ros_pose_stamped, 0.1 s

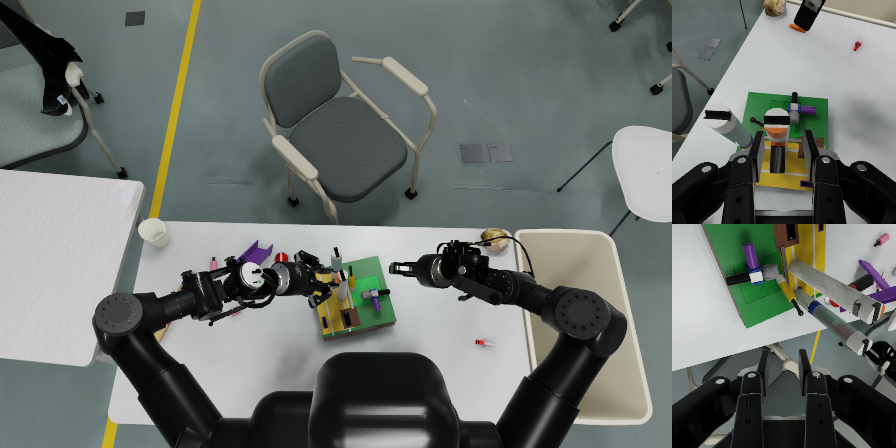R 403 -100 270, 27 48 -83, -11 88 47, 29. L 368 63 278, 26 -64 -72, -93 -37 0, 37. Camera 28 29 1372, 41 3 -91, 6 -100 0
right_pose: {position: {x: 0.4028, y: -0.1000, z: 0.2701}, orientation: {x: -0.019, y: 0.958, z: 0.247, w: 0.147}}
right_gripper: {position: 0.0291}
left_pose: {position: {x: 0.3677, y: 0.0630, z: 0.2783}, orientation: {x: 0.768, y: -0.519, z: 0.311, w: 0.208}}
left_gripper: {position: 0.0369}

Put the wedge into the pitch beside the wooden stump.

right_pose: {position: {x: 0.4055, y: -0.1296, z: 0.2487}, orientation: {x: -0.012, y: 0.957, z: 0.229, w: 0.177}}
right_gripper: {position: 0.0290}
left_pose: {position: {x: 0.3690, y: 0.0715, z: 0.3033}, orientation: {x: 0.770, y: -0.517, z: 0.314, w: 0.202}}
left_gripper: {position: 0.0371}
